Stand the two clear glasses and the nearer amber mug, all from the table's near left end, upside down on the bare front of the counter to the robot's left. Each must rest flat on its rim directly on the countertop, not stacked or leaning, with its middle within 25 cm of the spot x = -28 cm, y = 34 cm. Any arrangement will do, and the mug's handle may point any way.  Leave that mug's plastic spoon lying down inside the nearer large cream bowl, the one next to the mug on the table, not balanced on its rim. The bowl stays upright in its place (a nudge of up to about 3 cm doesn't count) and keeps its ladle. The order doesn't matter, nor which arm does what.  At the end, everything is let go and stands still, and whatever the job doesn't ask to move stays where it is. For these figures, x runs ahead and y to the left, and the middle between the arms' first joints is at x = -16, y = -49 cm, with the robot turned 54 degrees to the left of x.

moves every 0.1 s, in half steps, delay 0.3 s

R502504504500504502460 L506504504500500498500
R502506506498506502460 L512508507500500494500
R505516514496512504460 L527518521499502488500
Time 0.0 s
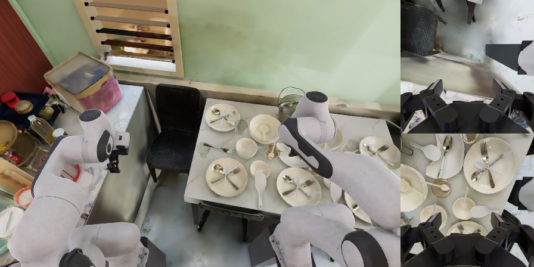C555 R598726387501600501510501400083e606642270 L406728370498600499506499400085e414642254

R505522522494518506460 L536526528499504484500
R510526530493524510460 L546532538499504480500
R512528529493526510464 L550532539499504478500
R512528529493526510473 L550534539501504476500
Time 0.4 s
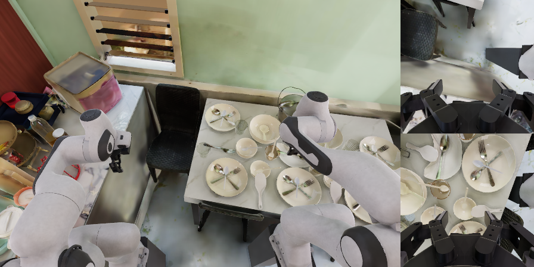C555 R599729389498600499501499400055e606640273 L410731373505600498505498400085e413640258

R508530530493524510482 L550534539499502476500
R510528530493524510491 L550534537499502476500
R510528532493526510500 L552532539499504478500
R510528530491526511500 L552534541501504476500
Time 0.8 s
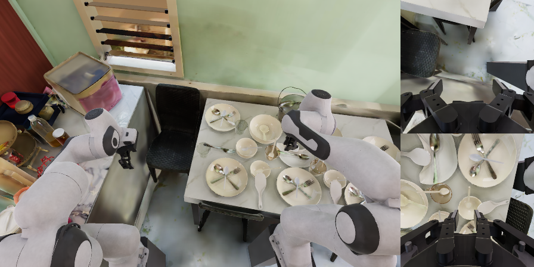C555 R601735394489599494482492402019e605637284 L421738380521598498502497400085e410637269

R510528530491526511500 L550534539501504476500
R510528532492526508500 L548534539499504476500
R510528532494526508500 L550532539499504478500
R510528530493526510500 L552532541501504478500
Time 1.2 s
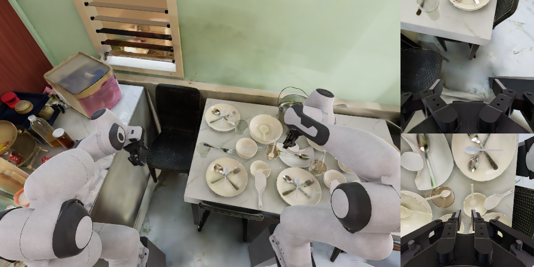C555 R603741400481598490464484408019e605635295 L431745388537593496499496400085e409635283

R512528529493526510500 L550534541501502476500
R512528531493526510500 L550534539499502476500
R508530532493526510500 L550534541499504476500
R508530532493524510500 L552532541499504478500
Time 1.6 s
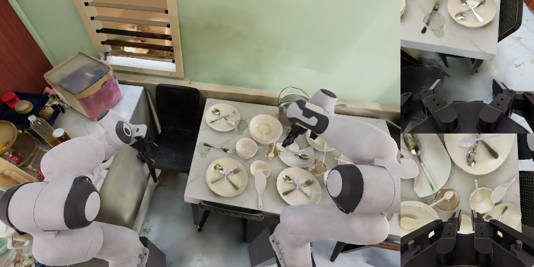C555 R605747406472596490449476418019e606634306 L442752395551586494496496400085e410635298

R512530531493524510500 L550532539501504476500
R510528530493526510500 L550532539501504476500
R510528530493526510500 L550532539499504476500
R510528532493526510500 L550534541499504478500
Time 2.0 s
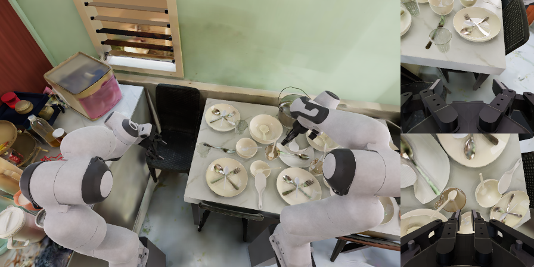C555 R607754412462592491435467432019e607635317 L454760404566574492492497400085e414639315

R510530532493526510500 L550534541499502478500
R512530531493526510500 L550534539499502476500
R512530531492526508500 L550532539501504476500
R512528531493526510500 L548532541501504476500
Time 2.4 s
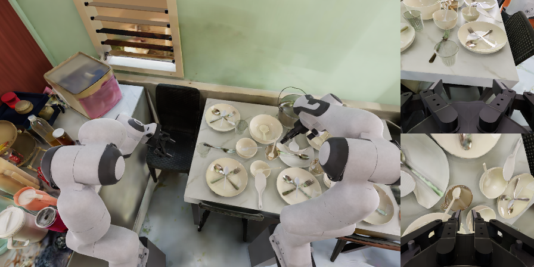C555 R609760418454589494426458448019e608638327 L465767411577563490489497401085e417646330

R510526530492524508500 L546530538499502480500
R505518518496514506500 L529520524499502486500
R503512516496510504500 L523514521499502488500
R503510516496512506500 L521510519499502488500
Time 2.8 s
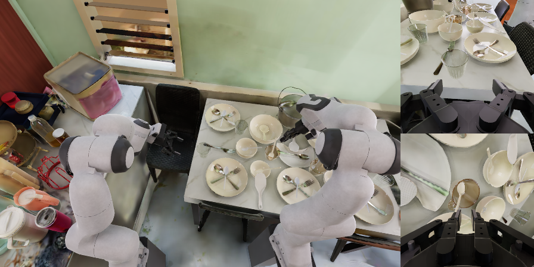C555 R611765423448586498421451463019e610640334 L473772417585551487486499401085e418653341

R507516516496512506500 L525518521499502488500
R507514514498510504500 L521518517500500492500
R502506508498506502500 L511506509
R500504508498506502500 L506502508500500496500
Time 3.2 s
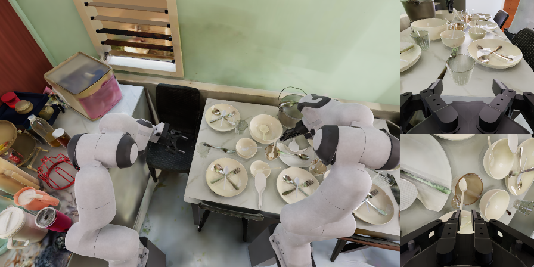C555 R612768426445584500420448471019e610642338 L478776421588545486484499401085e419659347

R500508508498506502500 L510506507500502494500
R502508508498506502500 L513510509500502492500
R504508508498506502500 L511510511500500494500
R502506508 L509506510500500494500
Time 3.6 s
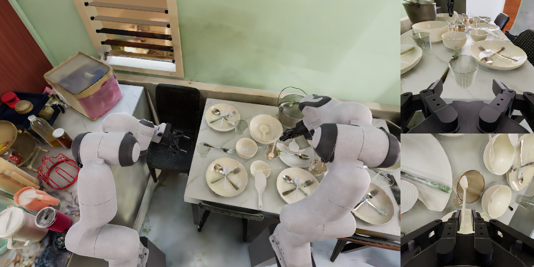C555 R612769427444583501419446476019e611643340 L481776423590542485484500401085e419663350

R502506506500504502500 L508504508
R500504506 L506506506
L502504504
hold
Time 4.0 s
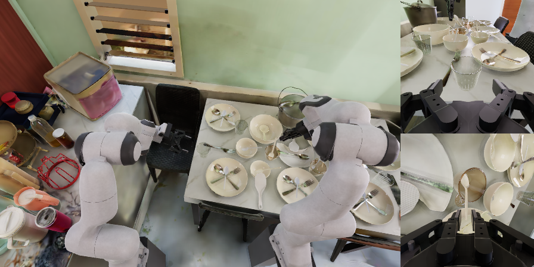C555 R613770428443582503419445479019e611644341 L483778424591538485483500401085e419666353

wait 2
R492512502 L510510499500500494500
R482524503 L518520497499500488500
R470542502 L532536494497500476500
R464550502 L540546494494500470500
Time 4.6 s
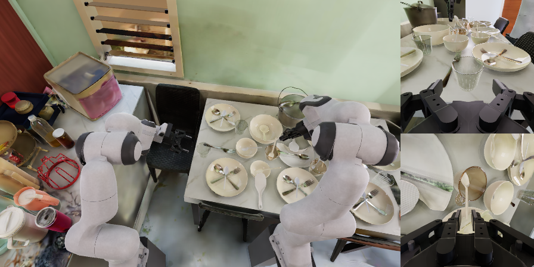C555 R612771429443582503419445479019e611644343 L484779424592536485484500401085e419670355

R472540502 L546548494494500468500
R482526503 L546546496496500472500
R492510500 L552524495499500482500
R496506500 L556514495499500490500
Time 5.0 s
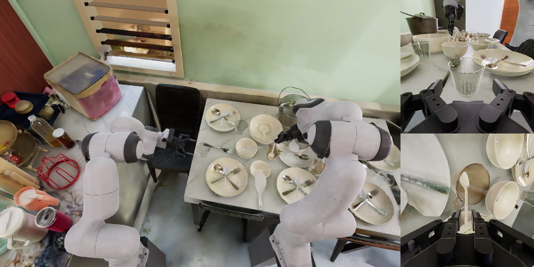C555 R606780429443582503419445479019e610646347 L492788422597516484484500401085e418680361

L550502495
L538502496
R500500500500500500481 L516502499
R500500500500500500481 L506500500
